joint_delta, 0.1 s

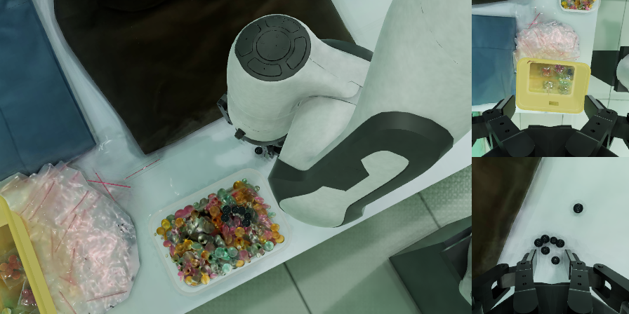R joints 31 14 4 -155 -6 169 62, 325 -74 22, 0 0 -100, -92 -40 0, 36. L joints 1 -41 -1 -154 -1 112 45, 324 308 313, -1 -1 -100, -100 -2 1, 85. Camera 138 66 854, 21 -12 -97, -48 -88 0

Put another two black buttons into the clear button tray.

R500500500500500500500464
